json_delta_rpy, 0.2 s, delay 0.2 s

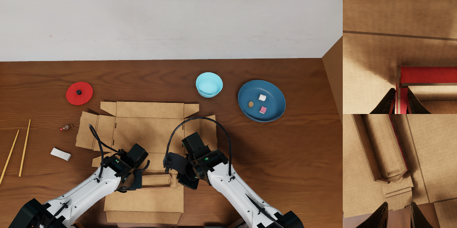R 203 -75 69, -3 40 -92, 93 -32 -17, 21. L 188 109 25, -2 -1 -100, 3 -100 0, 9. Camera 78 -32 896, 41 -2 -91, -2 -100 1

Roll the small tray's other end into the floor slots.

{"right": {"position": {"x": 0.5, "y": -9.6, "z": -2.7}, "rotation": {"roll": 1.6, "pitch": 6.8, "yaw": -11.5}, "grip": 0.15}, "left": {"grip": 0.05}}
